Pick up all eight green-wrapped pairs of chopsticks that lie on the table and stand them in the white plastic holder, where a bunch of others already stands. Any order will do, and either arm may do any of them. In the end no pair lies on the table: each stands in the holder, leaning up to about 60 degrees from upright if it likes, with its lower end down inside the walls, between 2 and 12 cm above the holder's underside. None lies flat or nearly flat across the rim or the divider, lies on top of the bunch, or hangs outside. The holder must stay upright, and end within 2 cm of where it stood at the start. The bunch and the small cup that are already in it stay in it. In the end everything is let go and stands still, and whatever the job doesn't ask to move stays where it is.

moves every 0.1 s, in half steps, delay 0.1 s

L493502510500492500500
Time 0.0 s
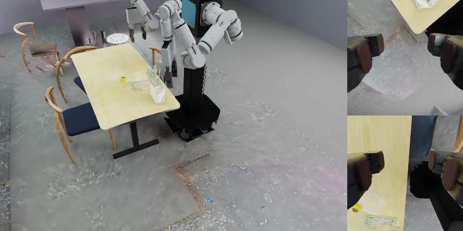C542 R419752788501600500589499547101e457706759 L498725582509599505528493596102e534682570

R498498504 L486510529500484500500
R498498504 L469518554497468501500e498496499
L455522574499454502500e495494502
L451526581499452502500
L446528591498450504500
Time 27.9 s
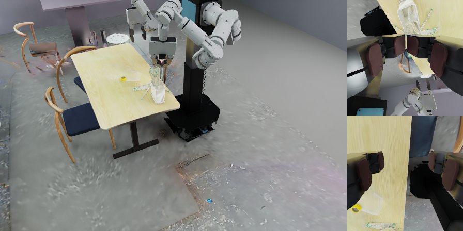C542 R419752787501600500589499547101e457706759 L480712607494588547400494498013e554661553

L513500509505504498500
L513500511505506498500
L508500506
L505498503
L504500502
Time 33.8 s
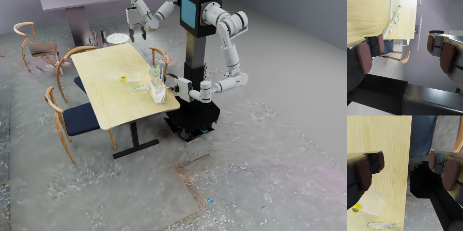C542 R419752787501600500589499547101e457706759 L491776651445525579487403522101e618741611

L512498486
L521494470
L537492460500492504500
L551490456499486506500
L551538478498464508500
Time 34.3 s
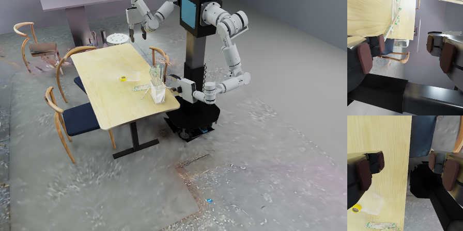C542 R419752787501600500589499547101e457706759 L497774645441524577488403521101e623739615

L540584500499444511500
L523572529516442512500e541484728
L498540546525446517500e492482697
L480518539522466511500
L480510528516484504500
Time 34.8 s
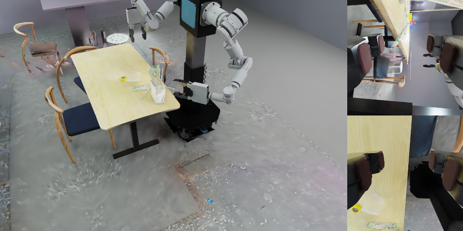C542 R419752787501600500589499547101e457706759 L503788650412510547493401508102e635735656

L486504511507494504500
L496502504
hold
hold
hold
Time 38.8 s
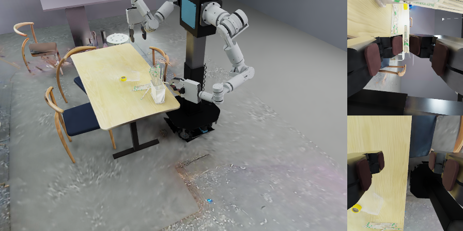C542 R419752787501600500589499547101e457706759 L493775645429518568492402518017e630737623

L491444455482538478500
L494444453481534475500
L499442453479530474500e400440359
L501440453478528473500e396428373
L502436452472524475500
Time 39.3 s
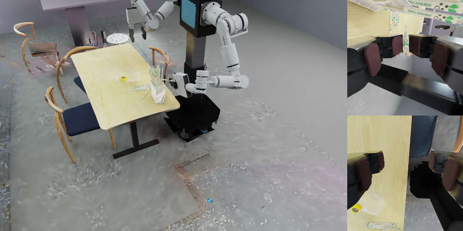C542 R419752787501600500589499547101e457706759 L493760635461543582478410537017e607726582

L505436449469520476500
L507432450469518478500
L507430450469518478500
L505426449468516480500
L503422448467514481500
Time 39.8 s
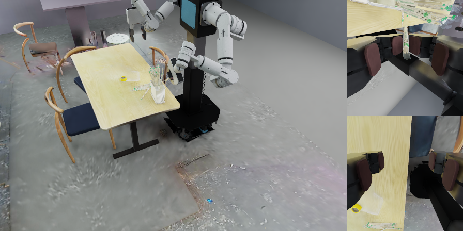C542 R419752787501600500589499547101e457706759 L496743622489570571467430564017e581701558

L499420448470510480500
L495418451470506480500
L486418455470494480500
L480420459471486481500
L475430465476476481500
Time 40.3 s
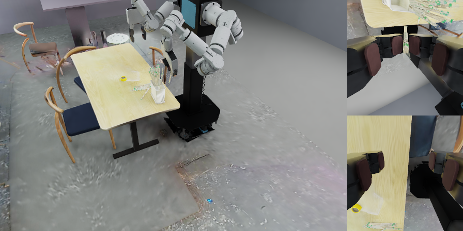C542 R419752787501600500589499547101e457706759 L496724609507587549456458580017e556675555

L469440473478468482500e438444525
L468456484482462487500e450468524
L464466496487460489500
L468480497491460491500
L470488498492460494500
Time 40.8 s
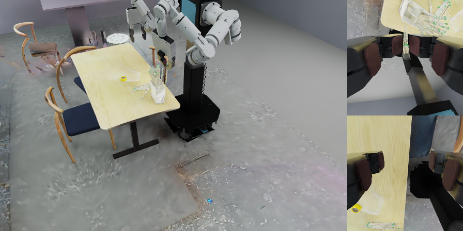C542 R419752787501600500589499547101e457706759 L488711604506593537426479564017e544662559

L479498501494472495500e476520517
L487504503497484496500e469532522
L491504509500494500500
L496502503
hold
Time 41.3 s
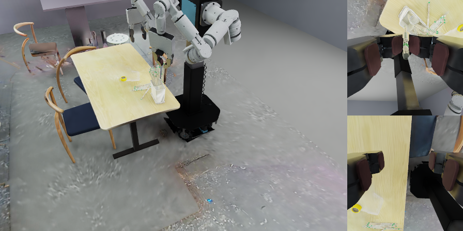C542 R419752787501600500589499547101e457706759 L484711604502594534415484550017e540663562

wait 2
L503504499502498501500
L504508496504498504500
L504524497
L501538503501498503500e504550506
L501544507e496554512
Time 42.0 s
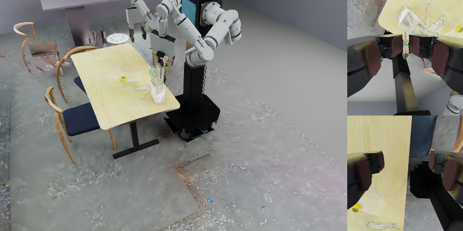C542 R419752787501600500589499547101e457706759 L484713603499594535414481548017e543666560

L499544511
L497544510
L497544510
L497552510
L498558513
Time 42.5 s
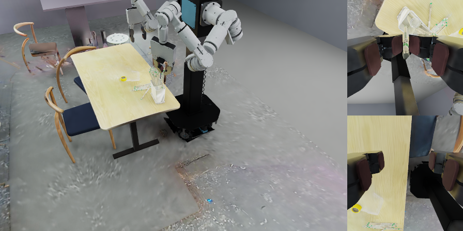C542 R419752787501600500589499547101e457706759 L483725606498594535414481548017e544679562

L498562513e507550512
L498564513e506550514
L498550513
L500538509
L500520504
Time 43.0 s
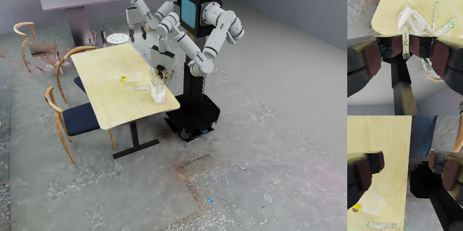C542 R419752787501600500589499547101e457706759 L483740608499594535414481548017e546689564

L501506503
hold
hold
hold
L500500500500500500512
L500500500500500500512
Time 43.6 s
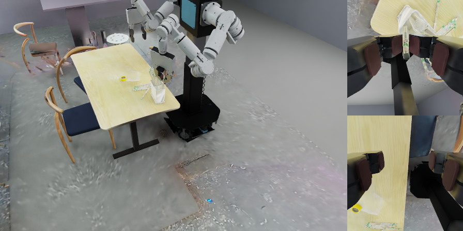C542 R419752787501600500589499547101e457706759 L483742609499594535414481548022e546690564

L500498500500500500506
L500498500500500500510
L499482497
L500464496
L499438493500500500508
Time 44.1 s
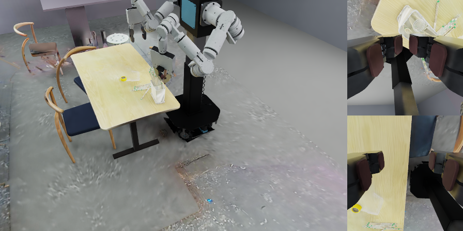C542 R419752787501600500589499547101e457706759 L483740609499594535414481548029e545689564

L498422490
L483418507502488496517
L471422528503478490521
L451446558504464484540
L436468580505454480540
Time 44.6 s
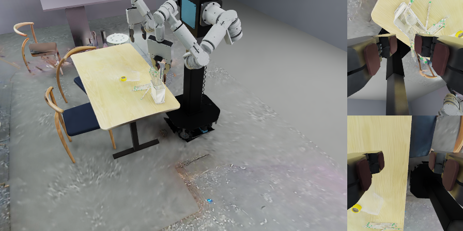C542 R419752787501600500589499547101e457706759 L478721612500593537408486536058e537676566

L432482589503454479533e427486562
L429488590503454479519e426490573
L423492596502458483506
L423498593499460484500
L420514590496468489500
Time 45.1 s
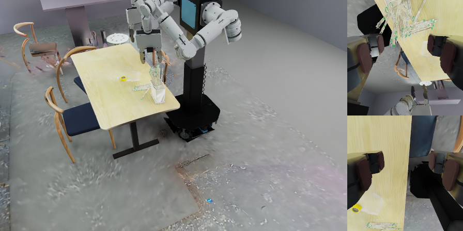C542 R419752787501600500589499547101e457706759 L460718635500592540400504492101e520672582

L417530586495476497500e446510587
L422556573488488505500e457532583
L427576567486498511500
L434592548480504513500
L437600538477506515500
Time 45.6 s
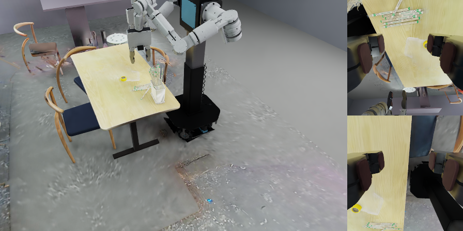C542 R419752787501600500589499547101e457706759 L437731653491595529403498477101e509675600

L439604532477506515505
L443608530475506514500
L444608528475502514500
L444606528475498514500e499558571
L449596526476494513500e500558580
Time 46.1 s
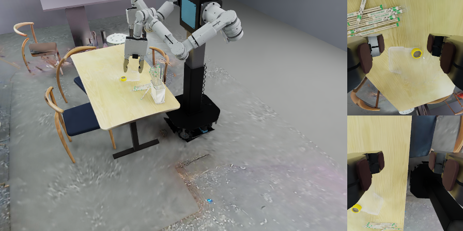C542 R419752787501600500589499547101e457706759 L420758660477597507404479482102e507686612

L455586531480492513500
L471560519488494507500
L487540509492496503500e508532546
L495520506e508528533
L500504509
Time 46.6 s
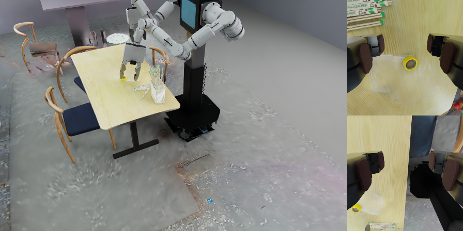C542 R419752787501600500589499547101e457706759 L410774664470595492407469480102e508696627

hold
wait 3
L489504486
L477506471
L469514458
L464518455e500498496
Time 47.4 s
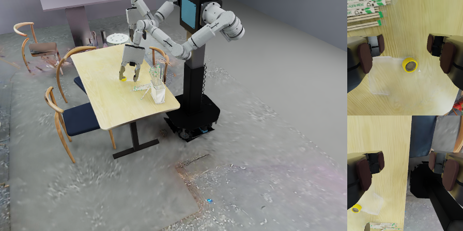C542 R419752787501600500589499547101e457706759 L408777661470595493407469480102e508697628

L474528463e503506499
L485536477
L496532489
L502526496
L516516504501498498500
